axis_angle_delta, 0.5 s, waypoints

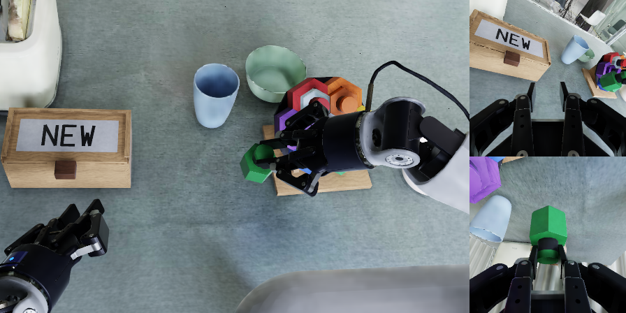R 417 -10 152, 33 64 -70, -94 27 -19, 27. L 341 248 141, 83 -37 -42, -13 -86 49, 36. Camera -24 178 845, 53 -17 -83, -11 -99 13

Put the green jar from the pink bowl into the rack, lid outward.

right position: -2.1 -8.8 2.9; rotation: 0.18 -0.92 -0.36 15.2; gripper: 0.0
left position: 0.0 0.4 -0.7; rotation: -0.77 -0.24 0.60 17.2; gripper: 3.5
